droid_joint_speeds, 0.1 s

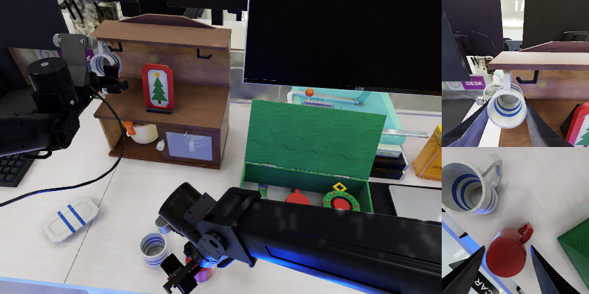R joints 61 111 78 -39 3 9, 216 63 45, 19 24 -95, 78 -62 0, 69. L joints 5 107 66 36 8 0, 559 333 231, 100 -4 -8, -4 -100 0, 54. Camera -17 -6 607, 68 8 -72, 12 -99 0

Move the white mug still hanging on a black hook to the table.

[0.00, 0.00, 0.00, 0.00, 0.00, 0.00, 0.20, 0.00, -0.01, -0.01, 0.00, 0.00, 0.00, 0.49]
